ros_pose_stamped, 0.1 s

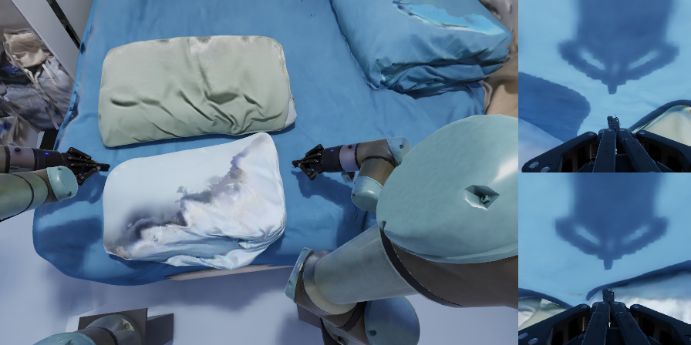R 442 -236 57, 33 60 -73, -86 51 3, 0. L 479 360 61, 27 -62 -73, 89 46 -5, 0. Camera 84 -18 759, 43 -12 -89, -12 -99 7
right_pose: {position: {x: 0.4422, y: -0.2364, z: 0.0574}, orientation: {x: -0.454, y: 0.811, z: 0.194, w: 0.315}}
right_gripper: {position: 0.0000}
left_pose: {position: {x: 0.4792, y: 0.3599, z: 0.0608}, orientation: {x: 0.477, y: 0.799, z: -0.211, w: 0.298}}
left_gripper: {position: 0.0000}

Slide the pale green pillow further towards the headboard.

right_pose: {position: {x: 0.4555, y: -0.2348, z: 0.0591}, orientation: {x: -0.442, y: 0.823, z: 0.183, w: 0.305}}
right_gripper: {position: 0.0004}
left_pose: {position: {x: 0.4884, y: 0.3566, z: 0.0634}, orientation: {x: 0.456, y: 0.817, z: -0.198, w: 0.294}}
